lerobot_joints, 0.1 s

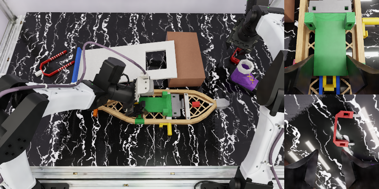R joints -8 134 116 -46 9 20, 527 -392 67, 41 -22 -88, -51 -86 -2, 43. L joints -36 113 58 10 45 35, 298 -35 34, 0 -87 -50, -100 1 -1, 58. Camera -10 -11 724, 45 -1 -89, 0 -100 1
{"right_j1.pos": -8.2, "right_j2.pos": 133.7, "right_j3.pos": 116.4, "right_j4.pos": -46.1, "right_j5.pos": 8.8, "right_j6.pos": 20.4, "right_grip.pos": 51, "left_j1.pos": -36.3, "left_j2.pos": 112.8, "left_j3.pos": 57.9, "left_j4.pos": 10.3, "left_j5.pos": 44.8, "left_j6.pos": 34.8, "left_grip.pos": 68}

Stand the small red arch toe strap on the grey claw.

{"right_j1.pos": -8.6, "right_j2.pos": 134.7, "right_j3.pos": 115.1, "right_j4.pos": -43.3, "right_j5.pos": 11.1, "right_j6.pos": 21.7, "right_grip.pos": 51, "left_j1.pos": -36.3, "left_j2.pos": 112.8, "left_j3.pos": 57.9, "left_j4.pos": 10.3, "left_j5.pos": 44.8, "left_j6.pos": 34.8, "left_grip.pos": 52}
